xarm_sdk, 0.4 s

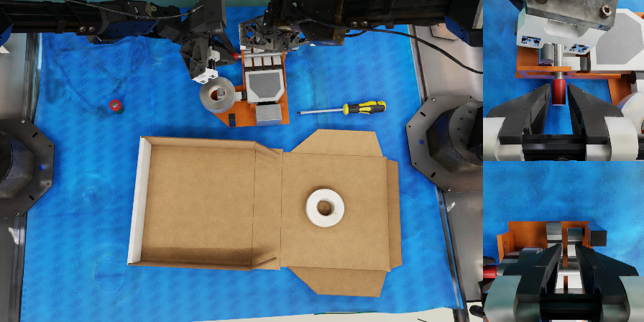R 239 -100 32, 31 0 -95, 1 -100 0, 13. L 217 -6 29, 0 -71 -71, -100 -2 2, 13. Camera -170 -7 771, 20 -1 -98, -6 -100 0
right.set_servo_cartesian([239.0, -99.9, 32.3, -179.9, -18.0, 0.3])
right.set_gripper_position(176)
left.set_servo_cartesian([217.4, -6.0, 28.9, 178.5, -45.1, -88.0])
left.set_gripper_position(179)

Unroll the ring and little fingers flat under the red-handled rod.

right.set_servo_cartesian([240.0, -100.1, 32.6, -179.9, -18.0, 0.2])
right.set_gripper_position(194)
left.set_servo_cartesian([216.6, -11.5, 29.9, 178.9, -45.4, -88.5])
left.set_gripper_position(0)
